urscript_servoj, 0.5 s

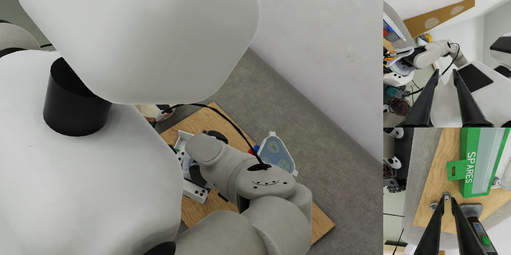R joints -78 1 117 24 54 25 47, 197 18 49, 0 2 -100, 91 41 1, 9. L joints -4 40 -9 -27 -124 -10 62, 173 95 275, 4 -99 10, -27 8 96, 25. Camera -46 -261 819, 34 44 -83, 79 -61 0
servoj([-1.3529, 0.0124, 2.0497, 0.4175, 0.9457, 0.4438, 0.8194]) # right
rq_move(203) # right
servoj([-0.0717, 0.6896, -0.1491, -0.4767, -2.1710, -0.1777, 1.0755]) # left
rq_move(113) # left

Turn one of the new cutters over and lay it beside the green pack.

servoj([-1.2915, 0.0811, 2.0805, 0.5720, 0.9182, 0.4869, 0.7833]) # right
rq_move(255) # right
rq_move(119) # left
